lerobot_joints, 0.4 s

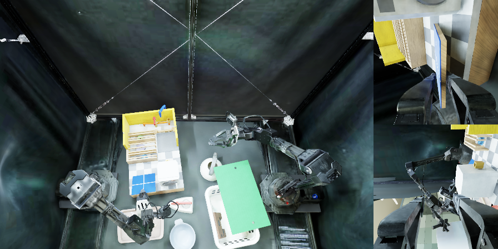R joints -56 -5 42 107 70 -41, 177 -98 279, -17 99 0, 1 0 -100, 39. L joints -36 14 23 38 101 -56, -29 212 144, 85 14 -51, -50 -9 -86, 13. Camera -218 11 1244, 44 0 -90, 2 -100 0
{"right_j1.pos": -56.1, "right_j2.pos": -4.7, "right_j3.pos": 42.4, "right_j4.pos": 106.8, "right_j5.pos": 70.4, "right_j6.pos": -41.1, "right_grip.pos": 64, "left_j1.pos": -35.6, "left_j2.pos": 14.0, "left_j3.pos": 23.0, "left_j4.pos": 37.9, "left_j5.pos": 100.6, "left_j6.pos": -55.9, "left_grip.pos": 21}

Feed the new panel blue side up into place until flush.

{"right_j1.pos": -56.1, "right_j2.pos": -4.7, "right_j3.pos": 42.4, "right_j4.pos": 106.8, "right_j5.pos": 70.4, "right_j6.pos": -41.1, "right_grip.pos": 64, "left_j1.pos": -35.6, "left_j2.pos": 13.8, "left_j3.pos": 23.0, "left_j4.pos": 38.1, "left_j5.pos": 100.6, "left_j6.pos": -55.6, "left_grip.pos": 0}
